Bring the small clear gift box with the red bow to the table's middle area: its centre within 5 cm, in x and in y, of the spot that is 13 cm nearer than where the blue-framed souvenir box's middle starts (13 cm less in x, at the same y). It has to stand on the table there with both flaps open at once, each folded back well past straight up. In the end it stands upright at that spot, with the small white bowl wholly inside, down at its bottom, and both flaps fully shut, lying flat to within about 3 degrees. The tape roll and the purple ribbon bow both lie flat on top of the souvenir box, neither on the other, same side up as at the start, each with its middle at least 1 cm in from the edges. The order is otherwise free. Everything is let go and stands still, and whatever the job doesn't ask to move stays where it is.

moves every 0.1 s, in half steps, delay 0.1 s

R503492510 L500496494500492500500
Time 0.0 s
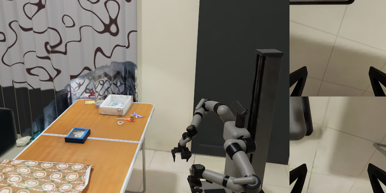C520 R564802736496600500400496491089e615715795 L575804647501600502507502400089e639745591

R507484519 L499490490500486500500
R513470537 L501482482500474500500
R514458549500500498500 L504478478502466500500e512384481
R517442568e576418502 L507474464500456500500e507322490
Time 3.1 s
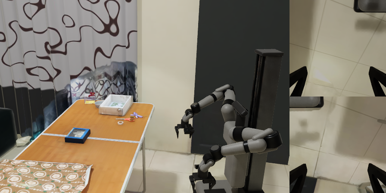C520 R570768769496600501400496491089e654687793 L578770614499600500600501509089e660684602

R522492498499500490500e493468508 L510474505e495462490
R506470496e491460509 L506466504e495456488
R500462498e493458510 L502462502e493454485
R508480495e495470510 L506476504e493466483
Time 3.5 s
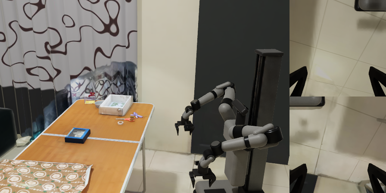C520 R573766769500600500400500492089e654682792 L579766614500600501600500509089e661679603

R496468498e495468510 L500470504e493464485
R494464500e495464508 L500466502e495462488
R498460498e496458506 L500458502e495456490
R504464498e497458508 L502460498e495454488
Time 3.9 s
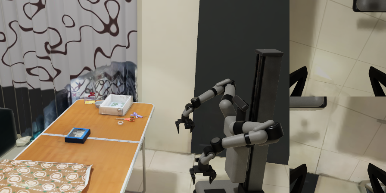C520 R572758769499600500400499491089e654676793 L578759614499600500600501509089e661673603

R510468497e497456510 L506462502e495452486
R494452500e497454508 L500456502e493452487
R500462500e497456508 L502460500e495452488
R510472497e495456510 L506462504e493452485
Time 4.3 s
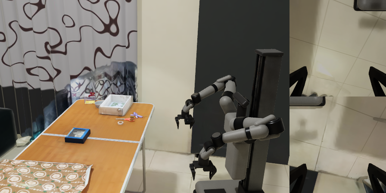C520 R574754768502600499400502491089e655669792 L579753614500600501600500509089e661666603

R496454500e495454508 L500456504e493452487
R502460500e499456508 L504462502e493452485
R508482495e495470512 L508478505e493466483
R494468498e495468510 L500470504e493464485
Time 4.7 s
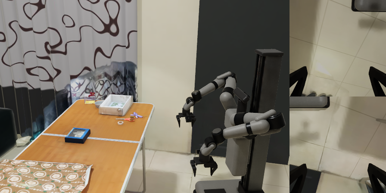C520 R575748768502600499400502491089e654663792 L579747614500600501600500509089e661660603

R494462502e495464508 L502468504e493462487
R506470498e495460510 L504464500e493456485
R508484495e493470511 L506478504e493466483
R494468498e495468510 L500470504e493464483
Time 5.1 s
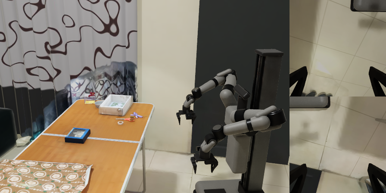C520 R575743768502600499400502492089e654658792 L580743614501600501600499509089e661655603

R496464502e497464508 L500466502e493462485
R498460498e497456508 L500458500e495454488
R502464500e497458508 L500458500e493454485
R508468497e495456510 L504460502e493452485
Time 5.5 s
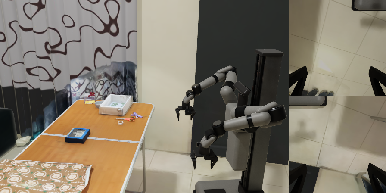C520 R575737769502600499400502491089e654651792 L580736614501600501600499509089e661648603

R492452497e495454508 L498454502e493450487
R500460500e497456508 L502460500e493452485
R510486497e495470510 L508478503e493466483
R494466498e495468510 L502470504e493466485
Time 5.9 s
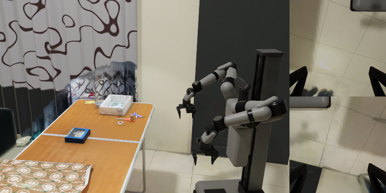C520 R575731768502600499400502491089e654646793 L579730614500600501600500509089e661642603

R494462502e497464508 L500466500e493462487
R508472499e497460510 L502464498e493456485
R508484495e495470512 L506478504e491466483
R492466497e495466510 L500470504e493464485
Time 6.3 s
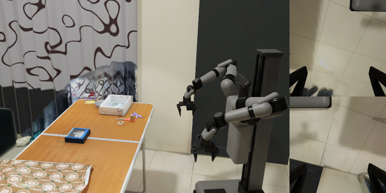C520 R575725768502600499400502491089e654640792 L580724614501600501600499509089e661637603

R494462502e497464508 L500466502e493462485
R500460500e497458508 L500460500e495454488
R502464500e497458508 L502462500e495454488
R506468496e495456510 L506462502e493452485
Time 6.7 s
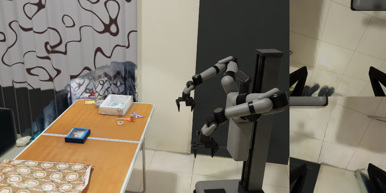C520 R573719769500600500400500491089e654635792 L579719614500600500600500509089e661632603

R494452498e495454508 L500456502e495452488
R502460500e497456508 L502460500e495452486
R510484495e495470512 L506476502e493464483
R494468498e493468509 L500470502e493464485
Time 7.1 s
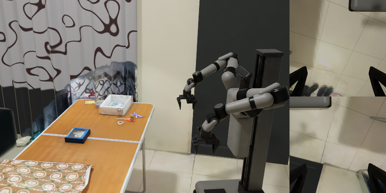C520 R575713768502600499400502491089e654628792 L579712615501600501600499509089e661624603

R494462502e495464508 L500466500e495462488
R506472498e497460510 L504464500e493456485
R510486495e493470511 L506478504e493466483
R494466498e495466510 L500470504e493464485
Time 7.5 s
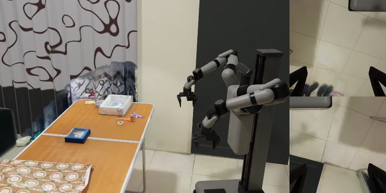C520 R575708768502600499400502491089e654622792 L580707615501600501600499509089e661619603

R494462502e497464508 L500466502e493462485
R498460498e497458508 L500458500e495454488
R502464500e497458508 L502460498e495454488
R508468497e495456510 L504462502e493452485
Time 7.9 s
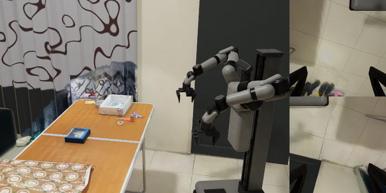C520 R573701769501600500400500491089e654617792 L579702614500600501600500509089e661614603

R492452499e495454508 L498454502e493452487
R500460500e497456510 L502460500e495452486
R510484495e495470512 L508478505e493466483
R496468498e495468510 L500468504e493464485
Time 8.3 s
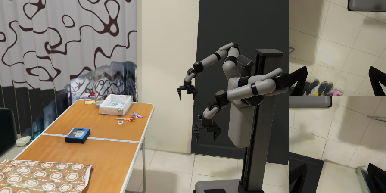C520 R575695768502600499400502491089e654610793 L580695615501600501600499509089e661607603

R494464500e497464508 L500466500e493462487
R506472498e495460510 L502464500e493456485
R508484495e495470512 L506478504e491466483
R494466500e495466510 L500470504e493464485
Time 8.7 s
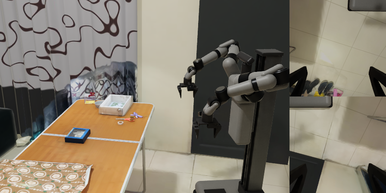C520 R575690768502600499400502491089e654605792 L579689614500600501600500509089e661602603

R494462502e497464508 L500466502e493462485
R498460500e497458508 L500460502e495456488
R502464498e497458508 L502460498e495454488
R508468495e495456510 L506462502e493452485
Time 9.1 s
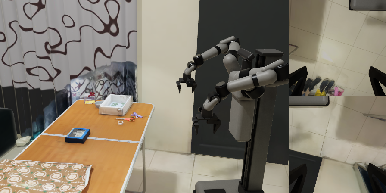C520 R574684768502600499400502491089e654599792 L580684614501600501600499509089e661596603

R494452498e495454508 L500456502e493450487
R502462500e497456508 L502460500e493452485
R510484497e495470510 L508478505e493466483
R494468500e495468510 L500470504e493466485
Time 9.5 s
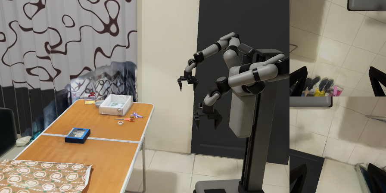C520 R575678768502600499400502491089e654593793 L580677614501600501600499509089e661590603

R494474502e497476508 L500478502e495474488
R506496498e497486510 L504490500e493482485
R505502492e493490509 L506498504e493488485
R488488501e496494506 L496494500e493492489
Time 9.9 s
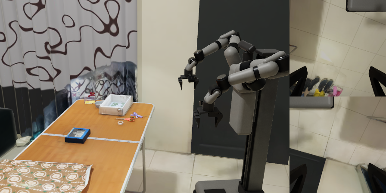C520 R574675768502600499400502490089e654590793 L580675615501600502600499509089e661587603

Re500496506 L498496498e495494490
Re498498506 Le495496490
Le495496490
Le495496490
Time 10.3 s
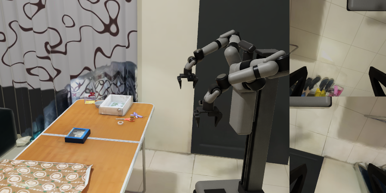C520 R574674768501600500400501491089e653590793 L580675615501600501600499508089e660587603

Le495496490
Le495496490
B505499501
B510498501
B514498501
B518497501
B519497502
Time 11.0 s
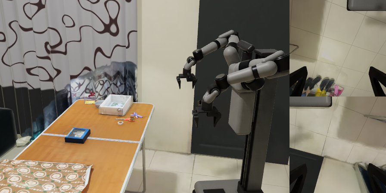C520 R571674768501600500400501491089e651590793 L577674614500600501600500508089e658587603

B519497502
B519497502
B519497501
B519497502
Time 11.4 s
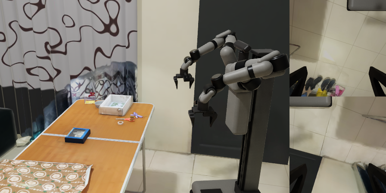C520 R566674768501600500400501490089e646590793 L572675614500600501600500508089e653587603

B519496502
B519496502
B519496502
B519497502
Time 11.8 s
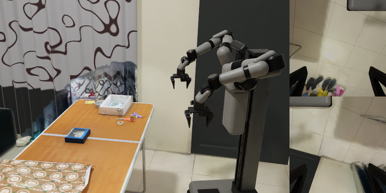C520 R560674768501600500400501490089e640590793 L567674614500600501600500509089e649587603

B519497502
B519497502
B519497502
B519496502
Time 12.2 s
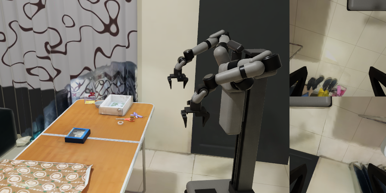C520 R555674768501600500401501490089e635590793 L562674614500600501600500509089e644587603

B519496502
B519496502
B519497502
B519497502
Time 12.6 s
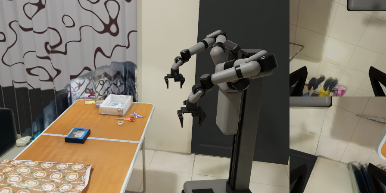C520 R550674768501600500401501489089e630590794 L558674614500600501600500510089e640587603

B519497502
B519497502
B519497502
B519497502
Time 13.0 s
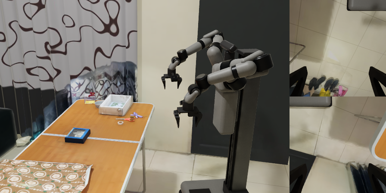C520 R545674768501600500401501489089e625590794 L554674614500600501600500510089e635587603

B519496502
B519496502
B519496502
B519497502
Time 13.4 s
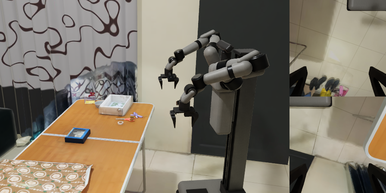C520 R539674767501600500401501489089e619590794 L548674614500600501599500510089e630587604

B519497502
B519497502
B519497501
B519496501
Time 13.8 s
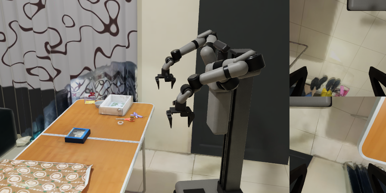C520 R534674767501600500401501488089e613590794 L544674614500600501599500511089e625587604

B519496502
B519496502
B519497502
B519497502
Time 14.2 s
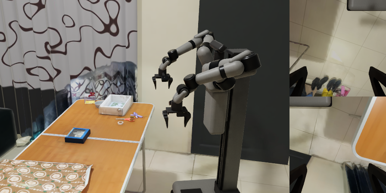C520 R528674767501600500401501488089e608590794 L539674613500600501599500511089e620587604

B519497502
B519497502
B519496502
B519496502
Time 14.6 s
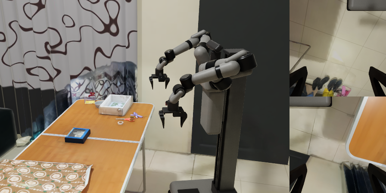C520 R524674767501600500401501488089e603590794 L535674613500600501599500511089e616587604

B519496502
B519497502
B519497502
B519497502
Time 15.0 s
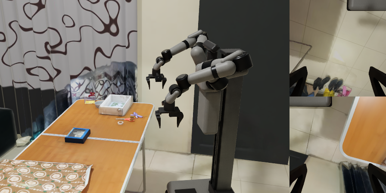C520 R518674766501600500401501487089e597590794 L529674613500600501599500512089e611587604

B519497502
B519496502
B519496502
B519496502
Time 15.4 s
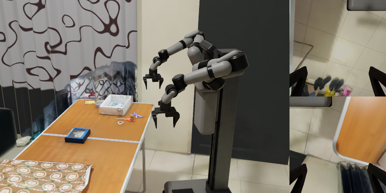C520 R512674766501600500401501487089e592590794 L525674613500600501599500512089e606587604

B519497502
B519497502
B519497502
B519497502
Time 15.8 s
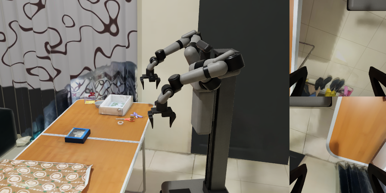C520 R507674766501600500401501486089e586590794 L520674612500600501599500513089e602587604

B519496502
B519496502
B519496502
B519497502
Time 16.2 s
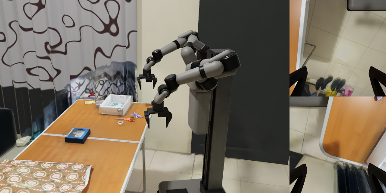C520 R502674766501600500401501486089e581590794 L515674612500600501599500513089e597587604

B519497502
B519497502
B519497502
B519496501
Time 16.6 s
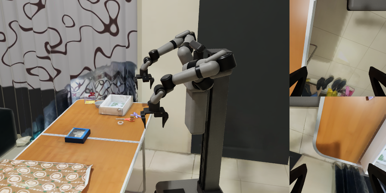C520 R497674765501600500401501486089e576590794 L511674612500600501599500513089e593587604

B519496501
B520496502
B520497502
B520497502
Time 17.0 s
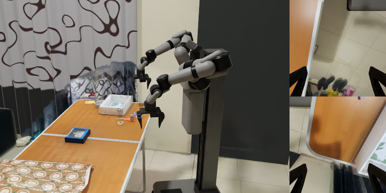C520 R491674765501600500401501485089e570590794 L505674612500600501599500514089e587587604

B519497502
B519496502
B519496502
B519496502
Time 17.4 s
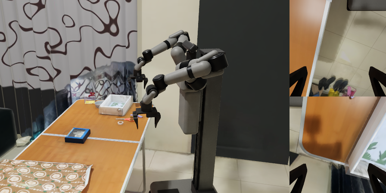C520 R486674764501600500401501485089e564590794 L501674611500600501599500514089e583587604

B519497502
B519497502
B519497502
B519497502
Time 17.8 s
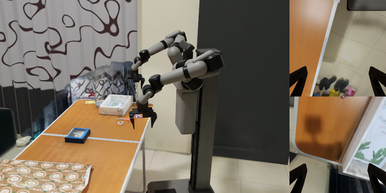C520 R480674764501600500401501484089e559590794 L496674611500600501599500515089e578587604

B519496502
B519496502
B519496502
B519497502
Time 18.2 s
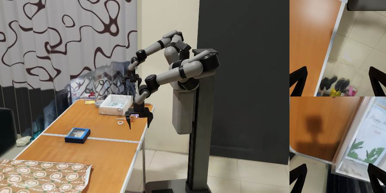C520 R475674764501600500401501484089e553590793 L491674610500600501599500515089e573587604

B519497502
B519497502
B519496502
B519496502
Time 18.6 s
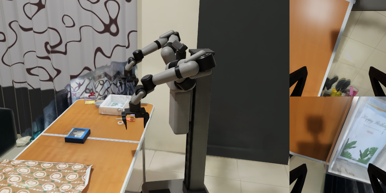C520 R470674763501600500401501484089e548590793 L487674610500600501599500515089e569587604

B519496502
B519497502
B519497502
B519497502
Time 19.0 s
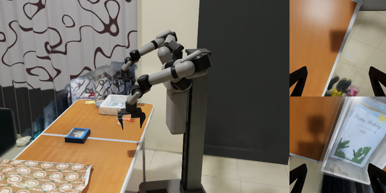C520 R465674763501600500401501483089e543590793 L482674610500600501599500516089e564587604

B519497502
B519496502
B519496502
B519496501
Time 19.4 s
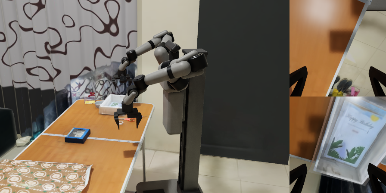C520 R459674762501600500401501483089e537590793 L477674609500600501599500516089e559587604

B519497501
B519497502
B519497502
B519497502
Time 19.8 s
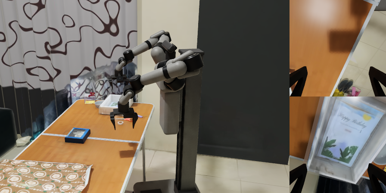C520 R454674761501600500402501483089e531590793 L472674609500600501599500516089e554587604

B519496502
B519496502
B519496502
B514497501
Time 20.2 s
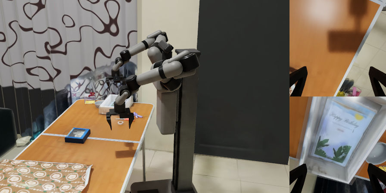C520 R448674761501600500402501482089e526590792 L467674608500600501599500517089e550587603

B509498501
hold
hold
hold
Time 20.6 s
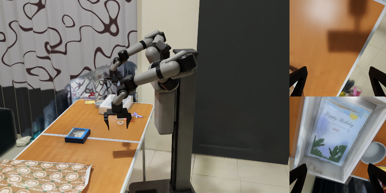C520 R446674761501600500402501482089e524590792 L465674608500600501599500517089e548587603

hold
R491502507
R480504513
R461506524
R449510526
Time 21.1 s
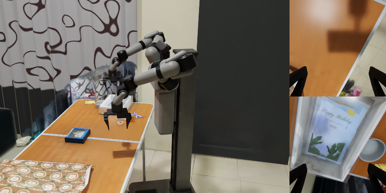C520 R442675764500600500401500483089e520591793 L465674608500600501599500517089e548587603

R433516537
R424520542
R410522552
R404526553498496500500
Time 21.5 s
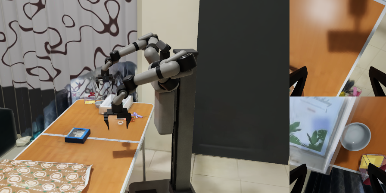C520 R428677773500600500401500484089e511596795 L465674608500600501599500517089e548587603

R409528550
R417528545
R427524536
R434522531
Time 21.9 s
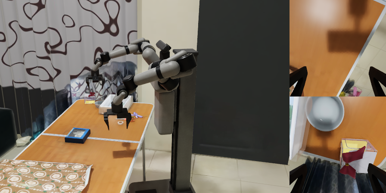C520 R408681785499600500401499483089e497605795 L465674608500600501599500517089e547587603

R447522526
R454522521
R470528511e464524484
R481534505e472518485
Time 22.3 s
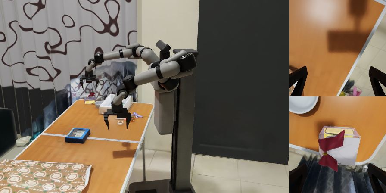C520 R397685792500600500401500483089e487614794 L465674608500600501599500517089e547587603

R488526498
R489512494
R495504495
R498502500
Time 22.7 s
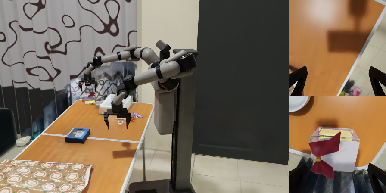C520 R396689792500600500402500482089e484616792 L465674608500600501599500517089e547587603

hold
hold
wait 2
R502504498498502500500
R505508497498508500500
